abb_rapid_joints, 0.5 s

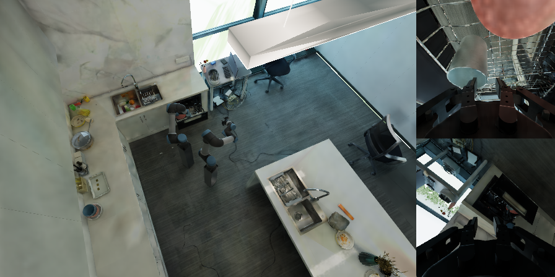R joints -188 -80 120 -150 -36 77, 564 4 596, 32 77 -56, -86 -1 -51, 31. L joints -139 -27 91 -163 -124 -107, 520 692 187, 46 -34 -82, 58 81 -1, 34. Camera -727 -806 2987, 35 29 -89, 64 -77 0
T_ROB_R: MoveAbsJ [-188.4,-79.7,119.7,-150.4,-36.4,77.3], vmax, fine, tool0;
T_ROB_R: g_MoveTo 30.7;
T_ROB_L: MoveAbsJ [-139.4,-27.1,90.8,-162.5,-123.6,-106.6], vmax, fine, tool0;
T_ROB_L: g_MoveTo 34.2;

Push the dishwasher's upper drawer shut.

T_ROB_L: MoveAbsJ [-139.8,-32.8,95.4,-161.9,-123.6,-107.0], vmax, fine, tool0;
T_ROB_L: g_MoveTo 34.3;
